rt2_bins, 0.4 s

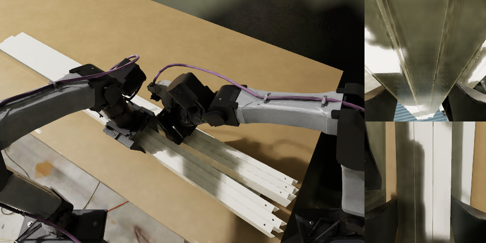R 247 81 105, 36 56 -75, 84 -55 -1, 61. L 198 154 125, 5 -25 -97, 80 -57 19, 61. Camera -165 60 747, 57 0 -82, 0 -100 0

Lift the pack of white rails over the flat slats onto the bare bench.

0 83 167 116 127 127 131 122 82 165 117 127 126 131 125
